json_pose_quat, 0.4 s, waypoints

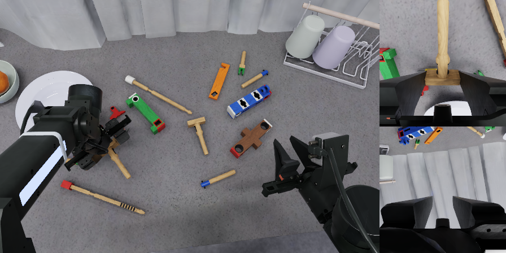R 266 -211 267, 94 4 -34, 3 98 19, 33. L 422 131 79, 14 -6 -99, -37 92 -10, 50. Camera 157 6 756, 36 -11 -92, -29 -96 1
{"right": {"position": [0.266, -0.211, 0.267], "rotation": [0.569, 0.064, 0.817, 0.069], "gripper": 0.033}, "left": {"position": [0.422, 0.131, 0.079], "rotation": [0.063, -0.193, 0.978, -0.041], "gripper": 0.050}}

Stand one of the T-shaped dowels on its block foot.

{"right": {"position": [0.286, -0.154, 0.261], "rotation": [0.467, 0.110, 0.861, 0.169], "gripper": 0.032}, "left": {"position": [0.423, 0.098, 0.130], "rotation": [-0.047, -0.208, 0.964, -0.160], "gripper": 0.008}}
